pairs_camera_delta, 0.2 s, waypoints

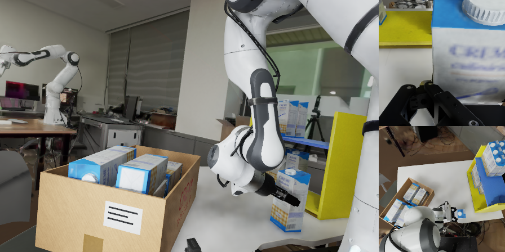R 348 253 701, 81 48 33, 32 11 -94, 69. Camera 359, 12 -99 -7

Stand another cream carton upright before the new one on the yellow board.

position x=-2 y=-23 z=-6 rotation rx=-0.1 ry=+0.4 rz=+0.7 grip=-39
